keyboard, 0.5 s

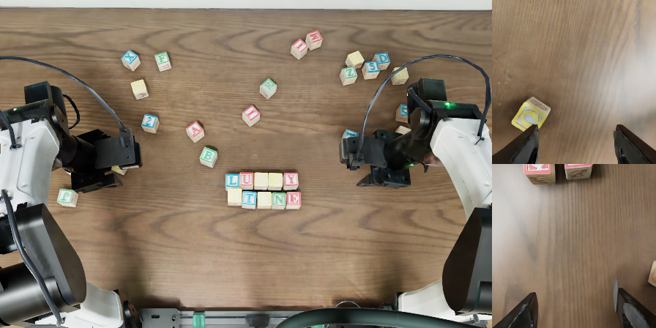R 242 803 268, -39 92 -1, 0 1 100, 49. L -245 804 264, 33 94 5, 19 -1 -98, 49. Camera 911, 1 94 33, 100 -2 0

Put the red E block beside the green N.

R> d2 w1 l1
